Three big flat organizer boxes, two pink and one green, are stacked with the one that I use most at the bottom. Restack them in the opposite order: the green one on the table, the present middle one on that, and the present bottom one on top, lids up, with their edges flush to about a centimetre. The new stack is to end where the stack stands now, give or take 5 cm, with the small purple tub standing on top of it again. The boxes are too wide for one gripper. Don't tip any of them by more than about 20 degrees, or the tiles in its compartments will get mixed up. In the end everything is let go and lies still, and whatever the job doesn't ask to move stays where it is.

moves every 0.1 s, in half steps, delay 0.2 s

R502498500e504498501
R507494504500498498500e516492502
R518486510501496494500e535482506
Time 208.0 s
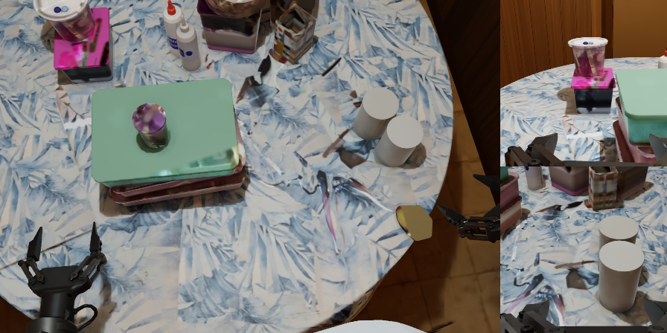C569 R595721319451561563579499562090e593699192 L426718306490528596600502509089e445696146

R527478517500494490500e555472511
R531470524501490486500e570462517
R532460530502488484500e583452524
R532454538500486482500e591440532
R526446547501484480500e597428542
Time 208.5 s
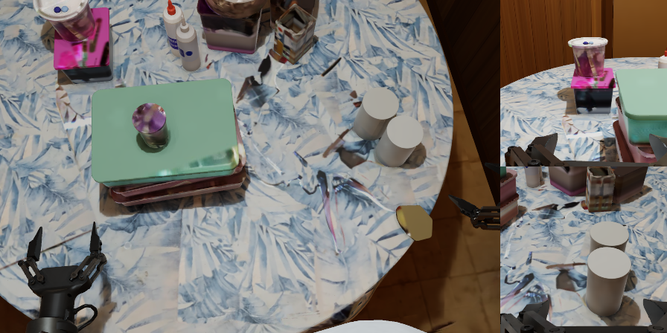C569 R600716323452563561575493566090e604692195 L426718306490528596600502509089e445696146

R516440555503482480500e599416552
R502438562501478480500e598406564
R486436569501474480500e594396580
R464434576500472482500e585390594
R442440579500472482500e571388607
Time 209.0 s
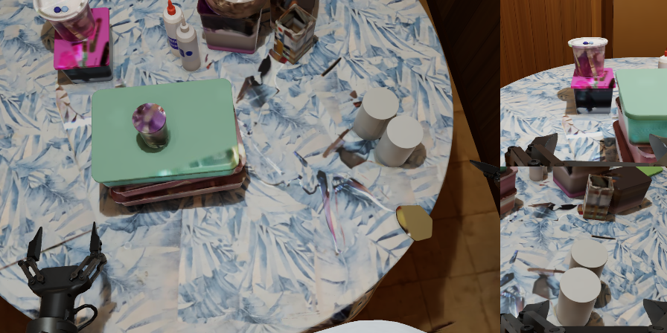C569 R604701336453569555563482576090e626674207 L426718306490528596600502509089e445696146

R419446581498470483500e556386620
R395454578497466485500e538388634
R371464574497464487500e520392642
R351478565494464490500e499400650
R331490552494464492500e480412654
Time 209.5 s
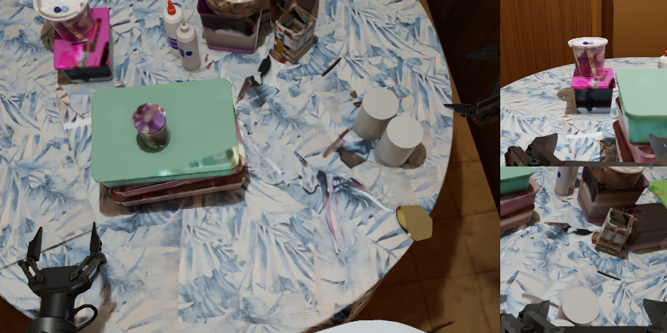C569 R585686356450575543539475589090e640648235 L426718306490528596600502509089e445696146

R318502539491464496500e462426651
R306516520488464497500e446440650
R303526507488466499500e431452642
R301530488487466501500e421464633
R307538473487470501500e414478621
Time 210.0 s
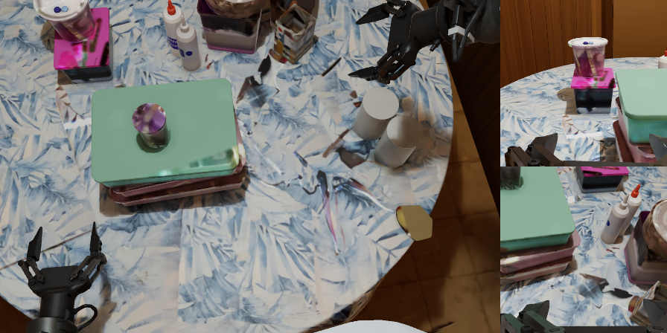C569 R543684367442578522512481597090e633629270 L426718306490528596600502509089e445696146

R314538460487472503500e411490608
R326540446485474503500e409498596
R343538442487476503500e413504580
R362534440489480504500e421508565
R386530444489484504500e430510553
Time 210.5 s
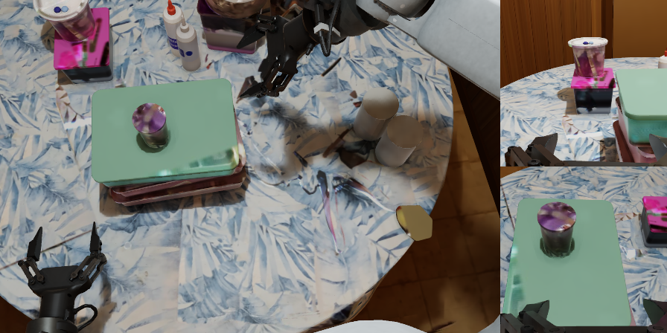C569 R498692360436577499489492599090e614624297 L426718306490528596600502509089e445696146

R409524452489486504500e441510539
R433518463493490503500e456510529
R460510478496494501500e474506516
R482504488e488504507
R495502497
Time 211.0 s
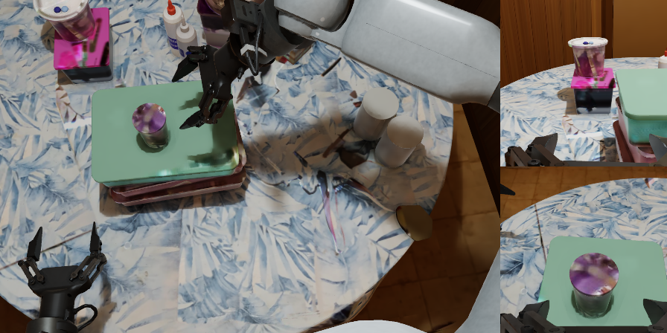C569 R475698349435575487478499598090e600626307 L426718306490528596600502509089e445696146

hold
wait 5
R488516499
R474532498
R457552492
R447562488
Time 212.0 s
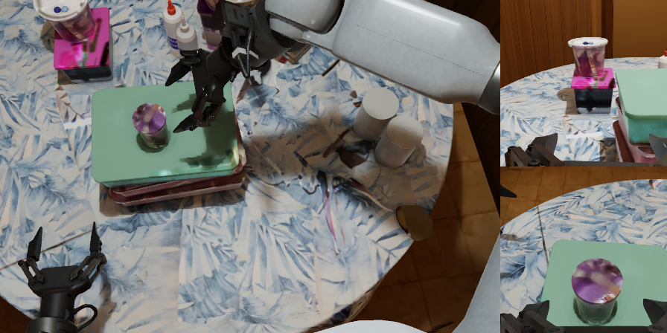C569 R473699348435574485478500597090e597627309 L426718306490528596600502509089e445696146

R454558487500498500490
R463546489500498500490e466506514
R481524493500500500460e480494508
R495510497500500498460
R498498501500500500472
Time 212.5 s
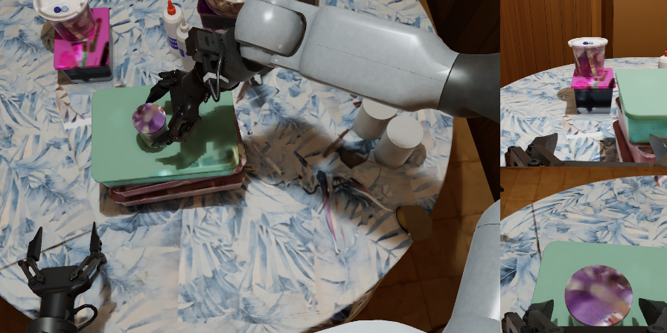C569 R462712347435574485477500597077e589632313 L426718306490528596600502509089e445696146

R500500500500500500487
R500500500500500500487
R500500500500500500487
R506476499
R511452496
R549442491
R588448484
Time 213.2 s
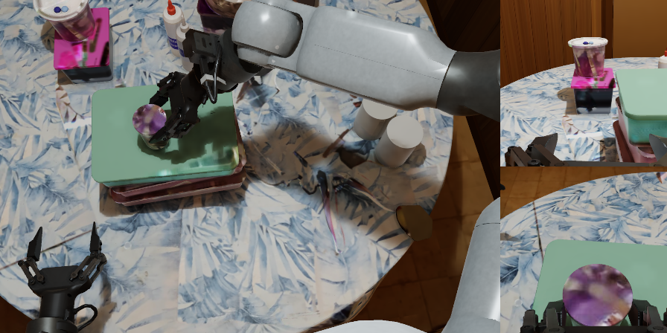C569 R462712346436575485477500597056e588631313 L426718306490528596600502509089e445696146

R619472483
R628488481
R629496477e601490423
R629496477e594492417
R626504479
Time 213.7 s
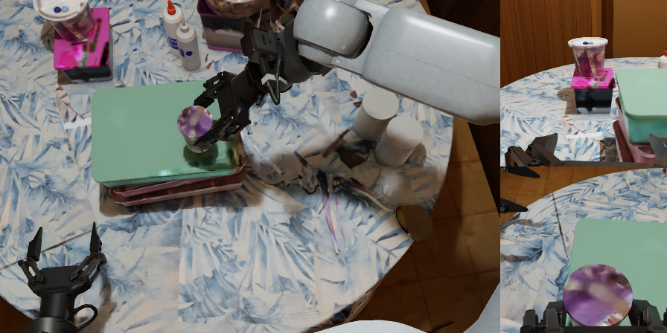C569 R482703341436575484476500597056e606626303 L426718306490528596600502509089e445696146

R624512478
R619534477
R614552480
R606572478
R600582478498506500490
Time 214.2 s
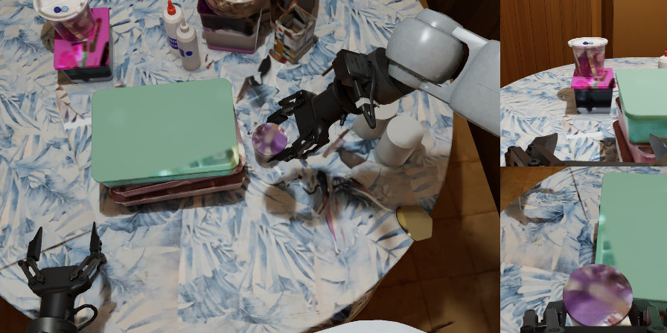C569 R513706334435575485476499597056e626627283 L426718306490528596600502509089e445696146

R598586478
R598586478
R593590479
R591596481
R570606484
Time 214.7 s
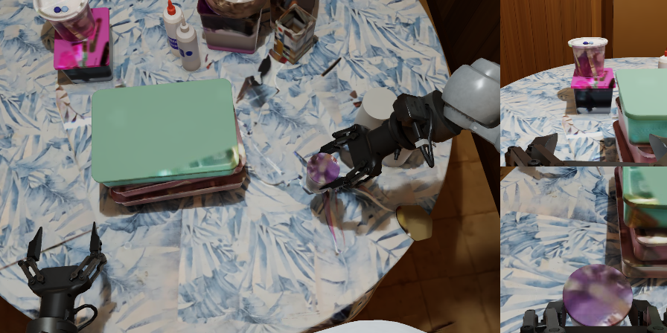C569 R539728328435574486477499597056e634632270 L426718306490528596600502509089e445696146

R550614487
R523596489
R508574492
R499540496
R499522496
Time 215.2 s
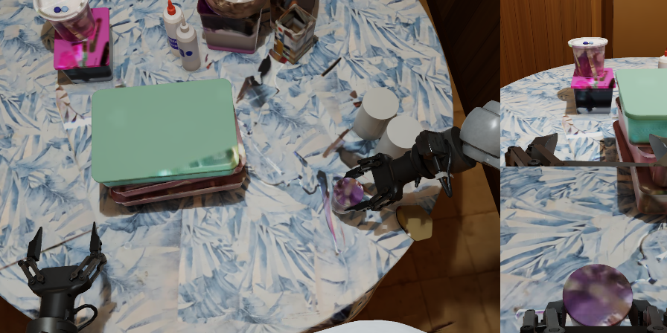C569 R552752326435575487479499598056e633634272 L426718306490528596600502509089e445696146

R498508500500500502533
R500504500500500502533
R502504500500500500526
R500502498500500500509
hold
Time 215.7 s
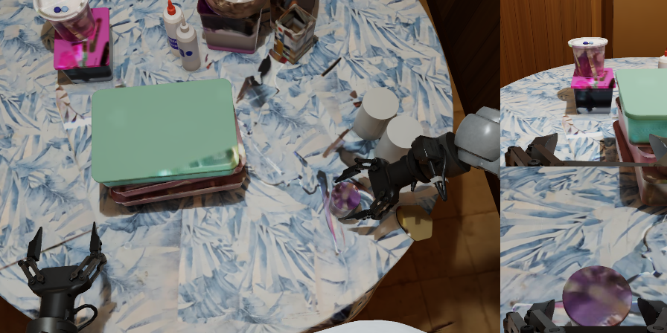C569 R552756325435574486479500598084e631635276 L426718306490528596600502509089e445696147

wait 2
R506486501 L495508513495510503500
R510472502 L490516526492520506500
R513446515503502497500 L475526543487532511500
R511428521 L472538555482542514500
R483428545504502499500 L459536562481546518500
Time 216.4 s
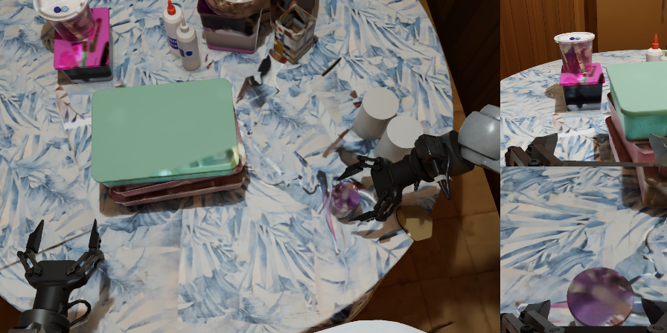C569 R553753325435575485478501598088e632634274 L426720310501532595600504498089e435697151

R463442561503502497500 L460542563479546518500e343476607
R435462565503498497460 L462544565480546516500
R427482567502498499460 L467546562478546515500
R424498562502498499460 L462546563479546518500
R424506560501498496460 L462544565479546518500
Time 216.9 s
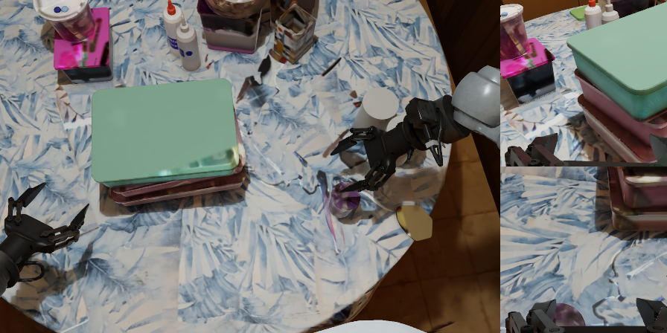C569 R546740336437577487480500598068e630632276 L420730325534550579588513454089e400694177

R423514556501498496460 L469546561478546515500
R421520557501498496466 L476546558480546516500
R424530550501498496482 L492548552480544516500
R423536547 L502546544478544515500
R431540541499498496500 L519544533478544513500
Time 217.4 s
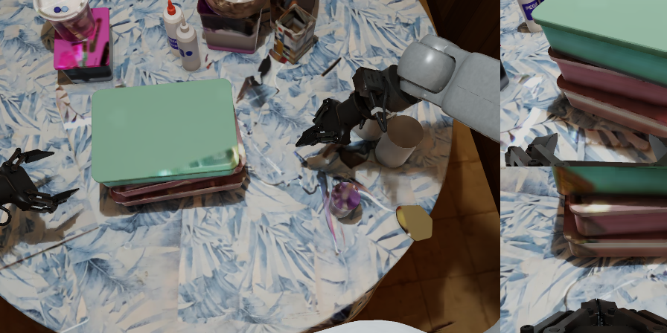C569 R527743351439578488480500598002e617634294 L416742340555569547556512418089e387686215

R436540536 L527542527480544514500
R450530527 L527536515483534512500e529460602
R463522518 L522526509487522509500e522464573
R481510510 L504516501492512506500
R491502504 L502506500
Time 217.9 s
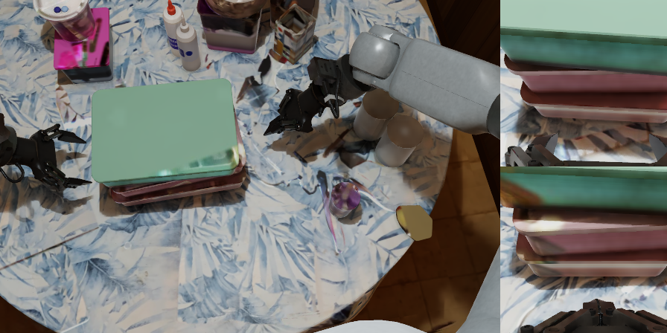C569 R513751360441580487479500598000e602639306 L424751346558581514521502402089e394679246

R497498503 L496502499
R497498503
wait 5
R482514498 L513516505
R464530496 L528530511
R457536492500500498500 L538534513
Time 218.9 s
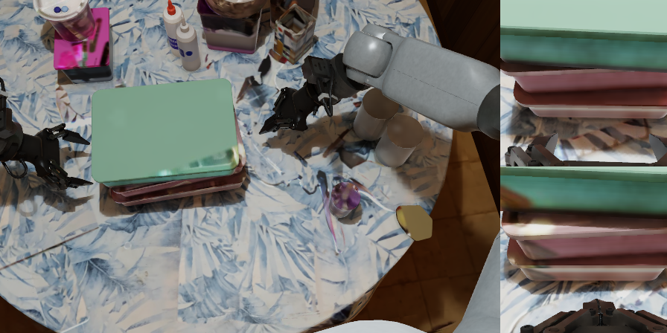C569 R511753361441580487479500598000e599640307 L425753347556582510518500402089e396677251

R459536492 L533536510
R463522491 L529524507e507496512
R467512492 L530512503500502498500e500492508
R467496492499500504500 L525498506
R465488490499498506500 L533490510503502495500
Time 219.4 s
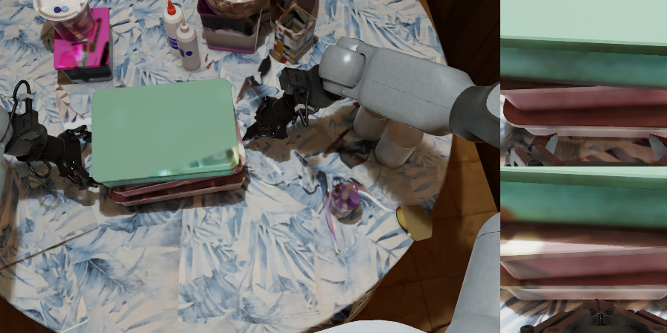C569 R502759360442580488479500598000e593644310 L433760349557582510517500402089e400679254

R455478489498498508500 L544484515504504493500
R444470487500496510500 L555478517506504491500
R446470487500496510500 L554478517504504491500
R446472485500494510500 L552478516505504489500e504496507
R446472483500494510500 L550478516505504489500e503496507
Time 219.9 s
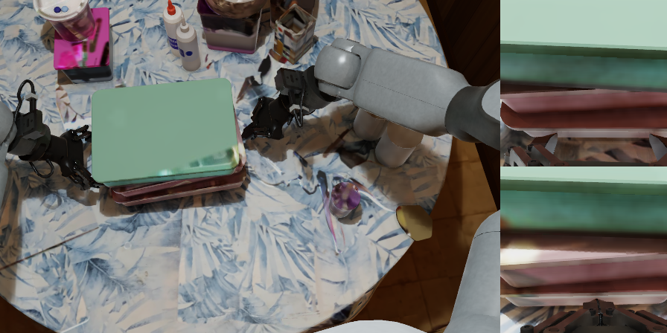C569 R501760361442580489481500598000e592644310 L433761349556583509517500401090e400678254

R446472483500494510500 L550478516506504491500
R446472483499494512500 L550478516506504491500
R446472483499494512500 L552478516506504491500
R446472483500494510500 L550478516507504489500
R446472483500494510500 L550478516507504489500
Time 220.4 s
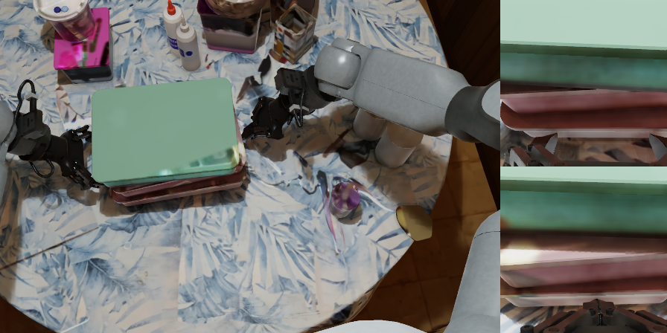C569 R501760361442580489481500598000e592644310 L433761349556583509517499401090e399677254

R446472483500494510500 L550478516507504489500
R440466484499494512500 L555474519507504489500
R434462484499494514500 L560470523507504487500
R437460473499494514500 L564468509507504487500
R441460463501494515500 L567468495507504487500
R448460440499494512500 L572468476507506487500
R454462423497492512500 L577468461505506487500e467504455
R461462415499492512500 L579468453505508487500e466500453
R464464411499492512500 L580470449507508489500
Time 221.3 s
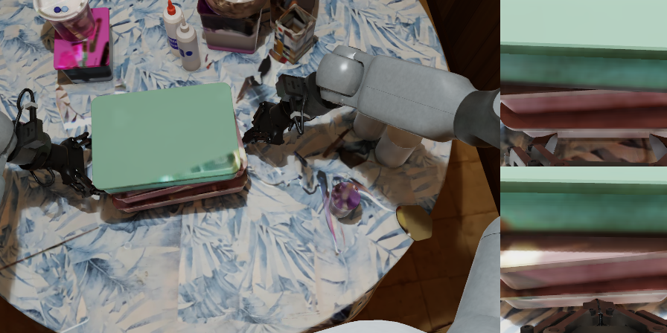C569 R501760357441580490482499598000e596643309 L434761344556582510519500402090e395678248

R466466410497492512500 L580470447505508487500
R468466410497492512500 L581468445505508487500
R468466410497492512500 L579468445505508487500
R470468409497492512500 L577468442505508487500
R470470409497492512500 L577468442505508487500
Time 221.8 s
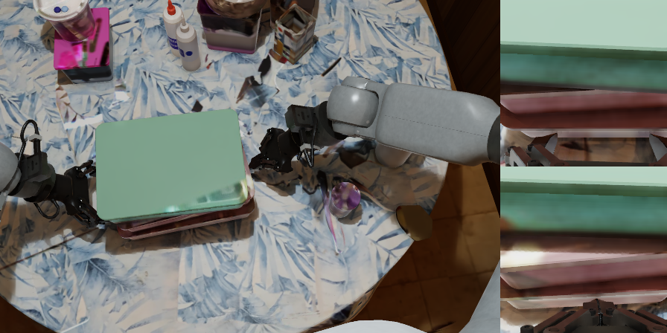C569 R504759344441580491482498598000e605641303 L438761330555583511519500402090e387678235

R472470409496492509500 L577468442503508486500
R474470410496492509500 L577468442503508486500
R476470410497492512500 L576470440503508486500
R477472408497492512500 L576470438503508486500
R477472408498494510500 L574470438503508486500
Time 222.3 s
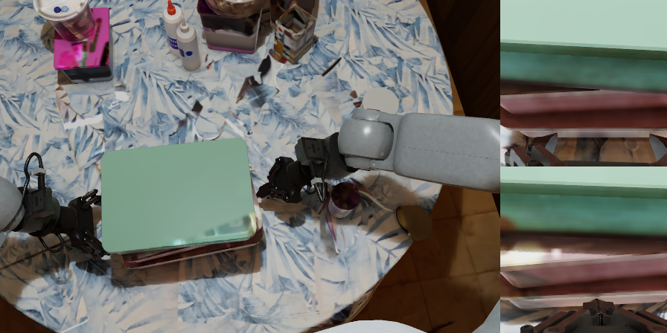C569 R509759327442581490481498598000e614639296 L442761314555583511519500402090e381677221

R479472409496494509500 L574470438503508488500
R479474407496492509500 L575470436503508488500
R481474409496494509500 L573470435503508486500
R481474407496494509500 L573472435503508486500
R478474419496494509500 L570472447503508486500
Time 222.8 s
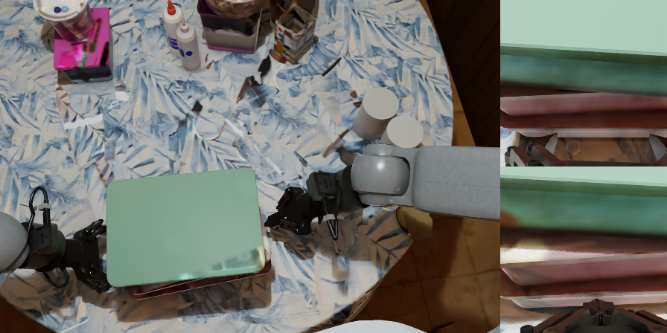C569 R513759311442581490481498598000e621638289 L446761298555583511519500402090e377674209

R475474430496494509500 L566472456501508486500
R483484451496494507500 L548478472500506490500
R492492465497496505500 L531486483499504494500
R503498478497498503500 L513492491501502496500
R514504483496498499500 L497496493500502498500
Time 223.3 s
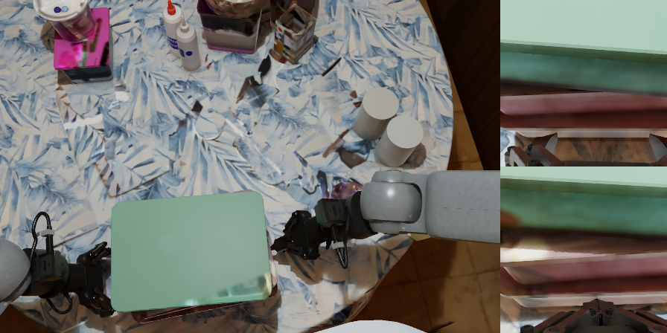C569 R515759301442581490481498598000e625638284 L449761289555583510518500402090e375671203

R532504493 L477496493
R550502506 L457498490
R538502511 L464500496e498494483
R517502508 L487500501e502504490
R504500501
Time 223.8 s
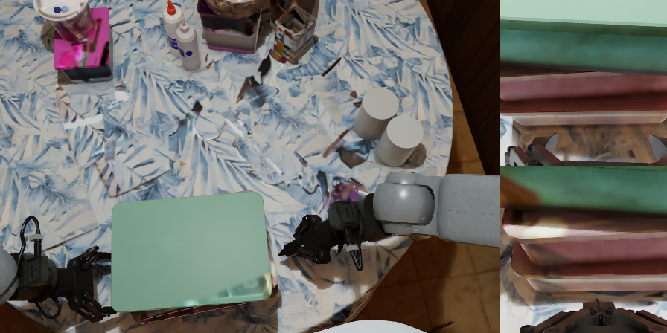C569 R520760299441580487478500598000e628637281 L445761287557582509516500401090e374668201

hold
hold
hold
hold
hold
hold
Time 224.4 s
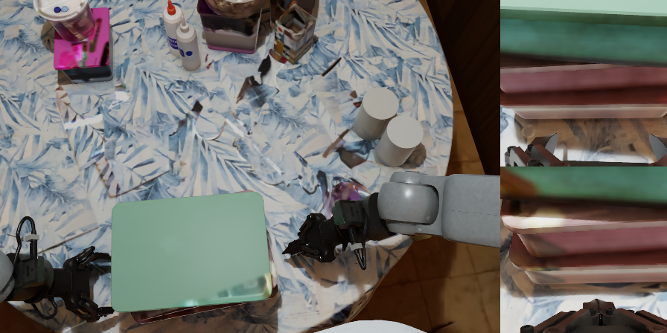C569 R522760300442580488479500598000e629636278 L444761287556582510517500401090e374668199

hold
R510474502500502500500 L492474498
R520450503500504500500 L484448496500504500500
R517410508501508502500 L481406502502508500500
R510380509501510502500 L486378507502508500500
R496366509503510503500 L491370522502508500500
R486364509505510503500 L496372534502508500500
R484392506503508503500 L498400536504506501500
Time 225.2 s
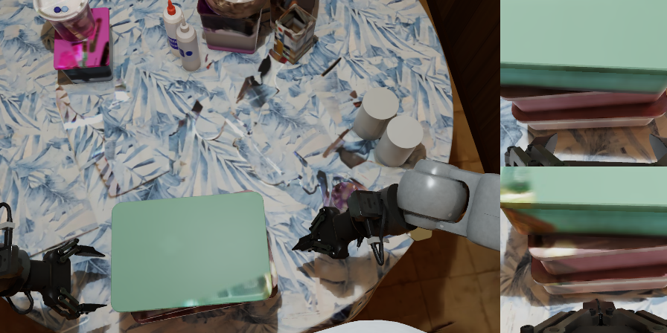C569 R526741298442580488483502599000e636633265 L441741286557582506512499401090e371661198

R486420507504506501500 L500426533
R493460504 L503466515
R495482503 L501488506
hold
hold
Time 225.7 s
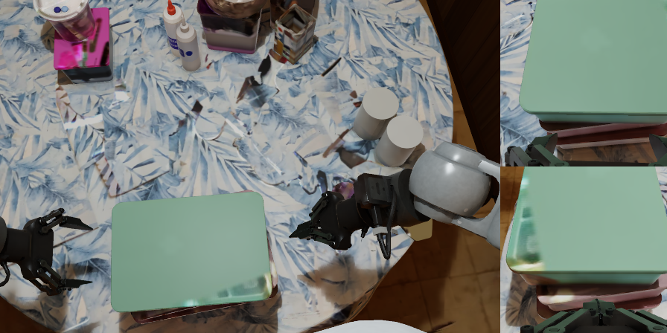C569 R523722299441580493488500599000e640633254 L440722293557582506509501400090e370659203

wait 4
R484520496 L511520498
R469540493 L523540499500502500500
R463550481 L529548499
R467548482498500500500 L527544500
R469530484 L526528502
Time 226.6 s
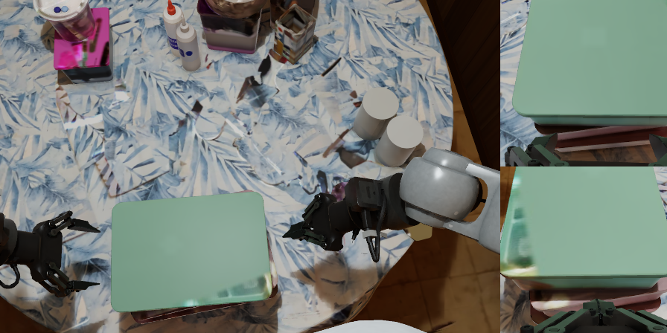C569 R520726299440580495489499599000e639633258 L443727293557582505508501400090e371661204

R470516487 L529512501498502500500
R476502490498496501500 L527500500500504498500e501498515
R482498488 L525496498501504496500e498492510
R482492488499496504500 L530492495499504494500
R477486484501494506500 L537488492500506492500
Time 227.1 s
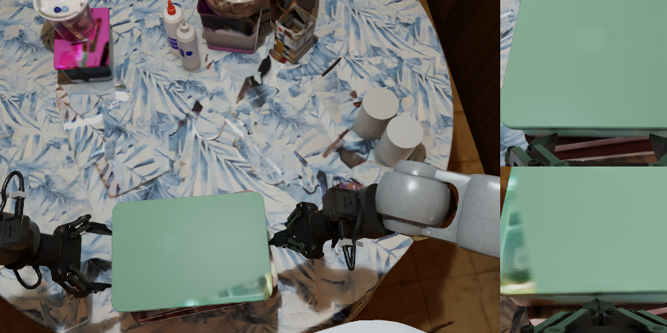C569 R514731298441580494490500600000e635632267 L448732293557582504508500400090e372663207

R477476486501494506500 L536478494500504492500
R477468486501494506500 L536470494502504492500
R477452484501494506500 L534452496502506492500
R475436486500496508500 L531438497502506492500
R474448488500496508500 L531452499504506493500
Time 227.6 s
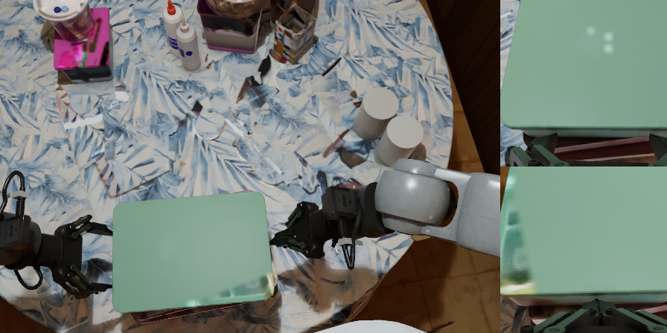C569 R514730297442581494490500599000e636632267 L449730292557582504508499400090e371662207

R474468488502494509500 L531474497504506493500e497492505
R475478484500494508500 L530484493502506492500
R475480484500494508500 L530484493502506492500
R475480484501494506500 L530484495502506492500
R475480484501494506500 L530484495502506492500
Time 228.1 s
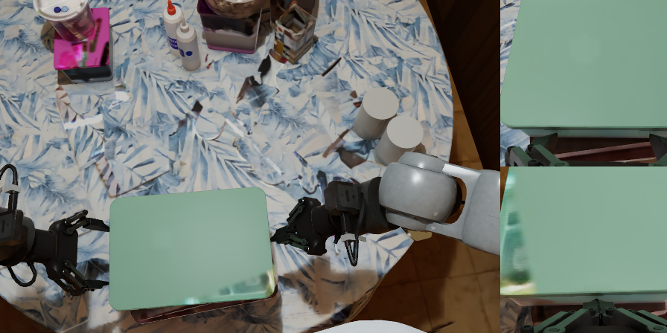C569 R514725298442581494490500600000e637632264 L448725293557582504508500400090e370660207

R475480484500494508500 L530486495501506494500
R475480486500494508500 L530486495501506494500
R475480486500494508500 L530486495502506492500
R469478503500494508500 L531484509502506492500
R462476520500492508500 L531482526502504492500
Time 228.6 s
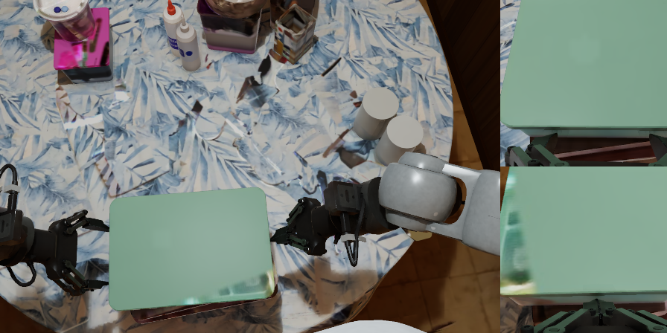C569 R514725298442581494490500600000e636632265 L448725293557582504508500400090e371660208

R454474557502490509500 L523482559502502492500
R445472577502488511500 L518484580502502492500
R438470598504488511500 L513484602502502490500
R432470605502486511500 L511484610502502490500e525506594
R427468610502486509500 L512482614502500492500e526496597
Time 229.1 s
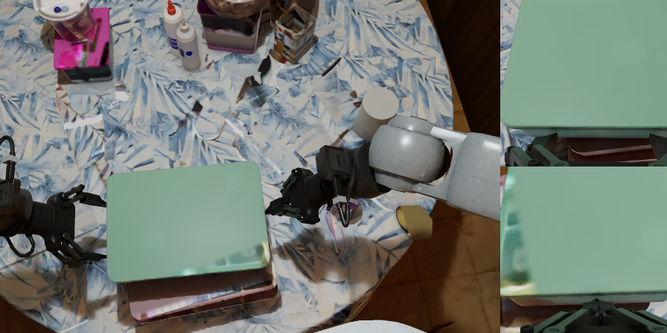C569 R512725313441581493489500599000e631631276 L446725306557582505510500400090e373663218

R423466609502486509500 L514480612504500493500
R419466606502486511500 L514480612504500493500
R415468605501486513500 L516482615502500490500
R416498593501488513500 L524506608502502490500
R413524580499488512500 L528532597504502491500e553494587
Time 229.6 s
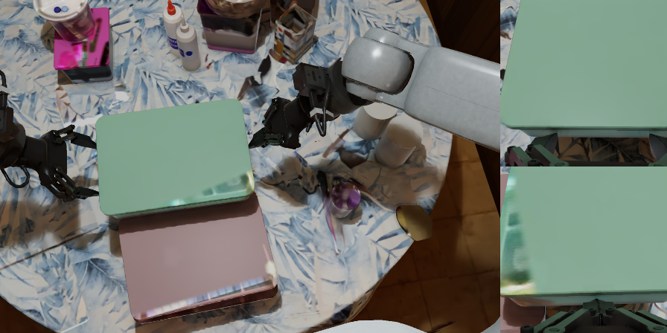C569 R505724341442581490484500599000e617629294 L440725332557582508514500401090e379664237

R421560537497488512500 L539568561502502490500e547506561
R424580507499490512500 L547586534502504490500
R433586480497492512500 L556590513503506488500
R435582472497492512500 L561582510503508488500
R435556470497492512500 L563554511503508488500
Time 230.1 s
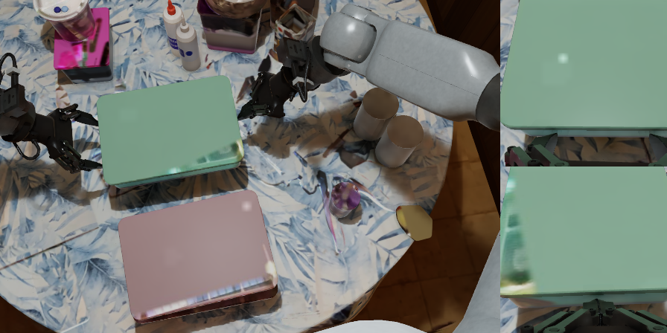C569 R500742362441580490481499598000e598637308 L434744351556582511518501402090e390666254

R435534472498492510500 L565534511505506489500
R440514475500492510500 L555516511504506491500
R449510473498490510500 L548510507504506493500
R466502480498492508500 L534498506503506495500
R480496487499496504500 L518492504503504497500
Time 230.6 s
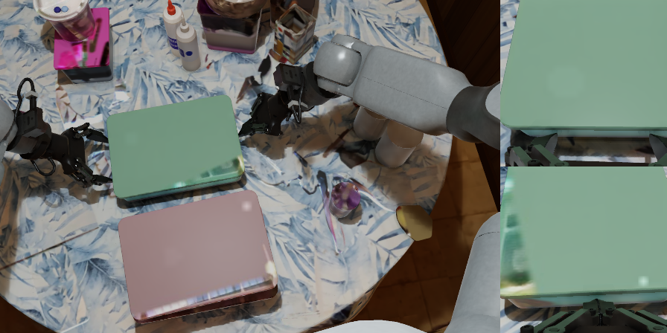C569 R500759362441580489482500598000e593645310 L434760350557582510518500402090e396672256

R494496492500496502500 L503494503500502500500
R507502496500498500500 L490498500
R524502502 L474498498
R540502505 L458500494e488484499
R533502508 L470500497e488486499
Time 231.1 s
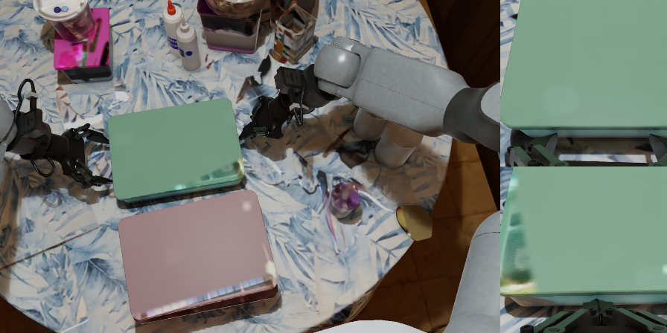C569 R500760361441580488480500598000e592646310 L434761350557581509516500401090e397671257

R515502506 L484502500
hold
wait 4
R513488472 L505486470500498502500
R523476446 L509474438
R538464417500498500500 L519464404
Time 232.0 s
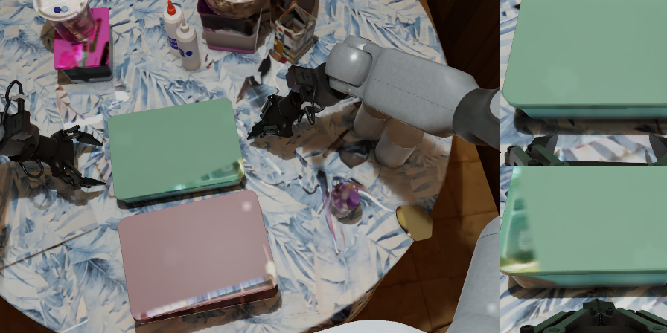C569 R505760361441580488480500598000e594645309 L429761349557581510517500401090e396670257

R544454402 L533454389502502499500
R544450393500498500500 L538448384
R543448395 L540448382500502498500
R540448394 L540448384
R538448394500500502500 L538450384500500498500
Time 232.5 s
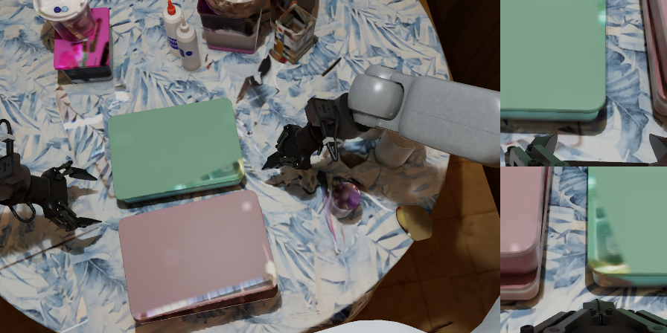C569 R513751341442580487477500597000e612637298 L431752326555582511520500402090e378666232

R535450395 L539452386e473468397
R534452399500498502500 L537452388502500499500e480464401
R525462420 L531460415
R518472443 L524472436
R511486472 L514486466
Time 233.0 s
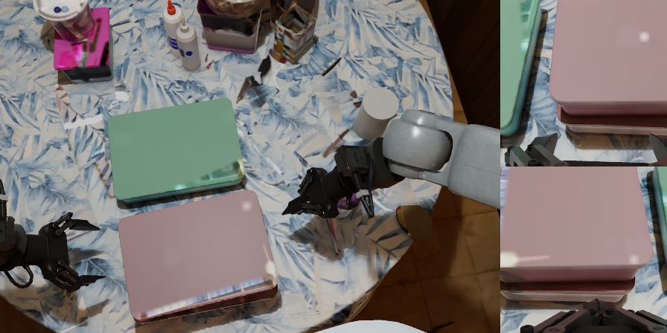C569 R522739312442580485475500597000e631633276 L439739296556582513522500402090e369656205

R504494491 L505494489
hold
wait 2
R487520495 L510518500
R473538492 L523538499
R467548482 L530546495498498500500
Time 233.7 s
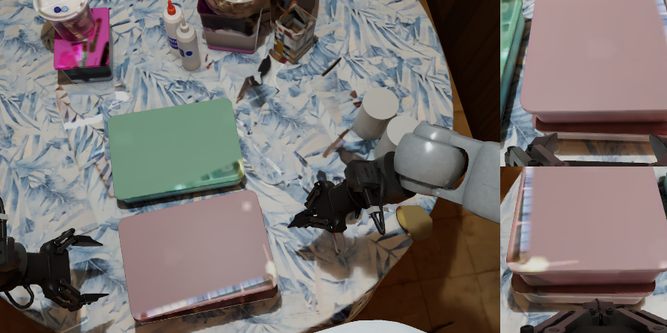C569 R523737307442580486476499597000e634632270 L442737290556582513521501402090e368653200

R467546482498496500500 L526546494
R469530484 L527530498
R470514487 L528514503
R474500488498498501500 L528500503500502498500
R475490484497496503500 L530494497499504496500
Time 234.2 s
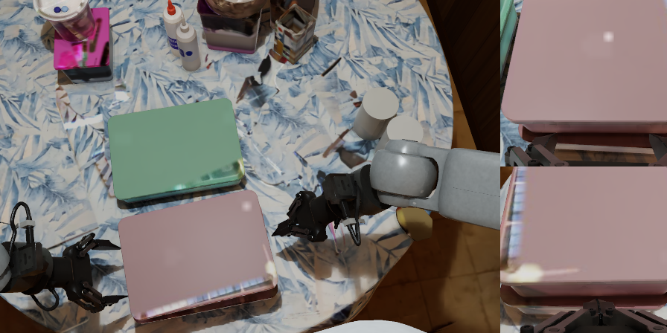C569 R516745305442580486475499597000e629634279 L449746290556582513522500403090e370658203

R474486488 L534490496499504494500
R467480484499496506500 L542484496502506492500
R467470484500494508500 L540474497502506492500
R467460484500494510500 L539466499502506492500
R469444482500494508500 L539448499504506493500
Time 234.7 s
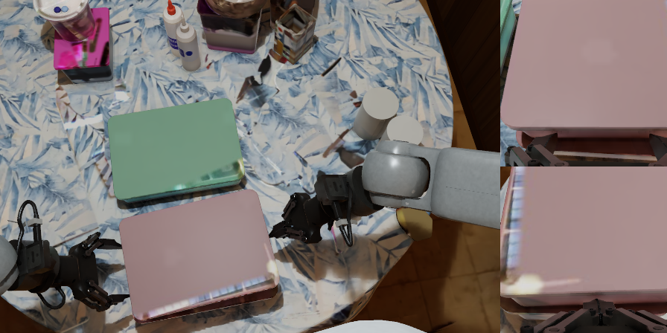C569 R515746304443581485475500597000e628634281 L450746290556582513523500403090e370659204

R469430482500496508500 L538434497504506491500
R467444484500496510500 L535448498504506491500
R467462484500494510500 L535468498502506492500
R470474480498494510500 L538478495502506492500
R470476480498494510500 L538480497502506490500
